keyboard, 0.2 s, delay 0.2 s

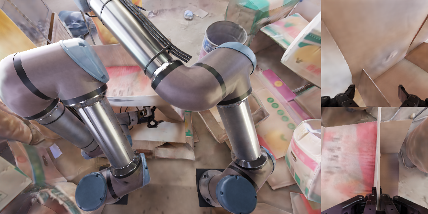R -144 462 553, 6 98 -18, 3 17 98, 5. L 1 745 307, 87 40 30, -2 -58 82, 88. Camera 941, -2 90 43, 100 2 0

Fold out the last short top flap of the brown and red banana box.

R> x5 L> a3 f1 s9 e2 x1
